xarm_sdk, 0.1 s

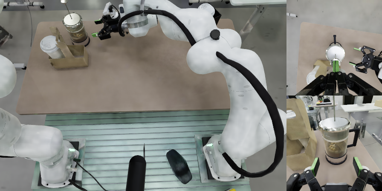R 607 234 103, 9 96 -28, 100 -9 0, 81. L 623 331 314, 25 6 -97, 22 -98 0, 0. Camera -147 3 886, 41 -2 -91, -3 -100 1
right.set_servo_cartesian([607.3, 233.8, 103.1, -179.3, -73.9, 84.0])
right.set_gripper_position(843)
left.set_servo_cartesian([623.3, 330.9, 313.7, -179.9, -15.0, 12.7])
left.set_gripper_position(1)

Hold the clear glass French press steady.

right.set_servo_cartesian([607.9, 238.0, 102.0, -179.6, -73.8, 84.3])
right.set_gripper_position(850)
left.set_servo_cartesian([623.3, 330.7, 313.9, -179.8, -15.0, 12.7])
left.set_gripper_position(4)
